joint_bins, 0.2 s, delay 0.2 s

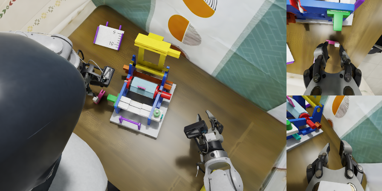R joints -52 -18 19 -98 -58 3 -23, 454 -232 151, 73 64 -23, 66 -59 47, 31. L joints 29 -30 -8 -112 30 -20 -49, 328 160 97, 7 -39 -92, -96 -29 5, 32. Camera 113 -203 1105, 28 19 -94, 55 -83 0

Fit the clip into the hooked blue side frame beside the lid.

128 128 128 128 128 128 128 66 126 125 131 128 136 121 124 70
